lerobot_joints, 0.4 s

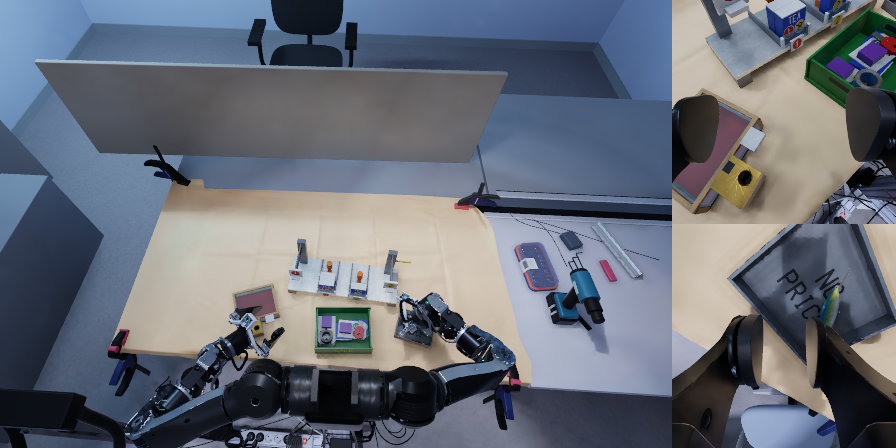R joints 40 56 -64 99 65 0 -71, 268 -234 69, 5 9 -99, 64 -77 -3, 28. L joints 50 -65 -13 117 -43 -17 -5, 233 206 163, 70 -63 -34, -66 -75 -1, 89. Camera -143 1 1255, 55 2 -83, 5 -100 1
{"right_j1.pos": 40.2, "right_j2.pos": 55.8, "right_j3.pos": -63.6, "right_j4.pos": 99.3, "right_j5.pos": 64.6, "right_j6.pos": 0.3, "right_j7.pos": -70.8, "right_grip.pos": 32, "left_j1.pos": 49.7, "left_j2.pos": -65.2, "left_j3.pos": -13.3, "left_j4.pos": 117.3, "left_j5.pos": -43.4, "left_j6.pos": -17.5, "left_j7.pos": -5.4, "left_grip.pos": 100}

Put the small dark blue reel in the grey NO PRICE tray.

{"right_j1.pos": 38.7, "right_j2.pos": 49.7, "right_j3.pos": -66.9, "right_j4.pos": 115.4, "right_j5.pos": 58.1, "right_j6.pos": 1.5, "right_j7.pos": -68.7, "right_grip.pos": 33, "left_j1.pos": 49.7, "left_j2.pos": -65.2, "left_j3.pos": -13.3, "left_j4.pos": 117.3, "left_j5.pos": -43.4, "left_j6.pos": -17.5, "left_j7.pos": -5.4, "left_grip.pos": 100}
